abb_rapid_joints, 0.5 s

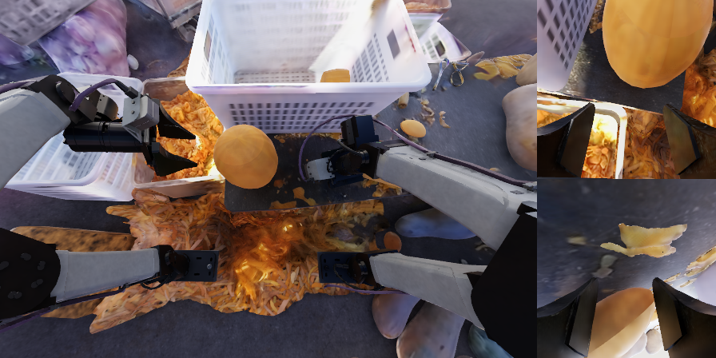R joints 8 89 43 -28 4 -96, 305 -253 28, 29 -3 -96, 93 25 27, 57. L joints 18 92 70 -80 66 102, 281 192 181, 20 -90 -39, -97 -23 2, 75. Camera 74 1 564, 32 0 -95, 1 -100 0
T_ROB_R: MoveAbsJ [8.3,89.0,43.4,-28.0,4.2,-96.2], vmax, fine, tool0;
T_ROB_R: g_MoveTo 57.4;
T_ROB_L: MoveAbsJ [17.9,92.2,69.6,-79.8,66.4,102.2], vmax, fine, tool0;
T_ROB_L: g_MoveTo 75.4;

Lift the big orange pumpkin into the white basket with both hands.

T_ROB_R: MoveAbsJ [1.6,93.5,49.0,-27.8,9.3,-102.4], vmax, fine, tool0;
T_ROB_R: g_MoveTo 55.8;
T_ROB_L: g_MoveTo 74.5;
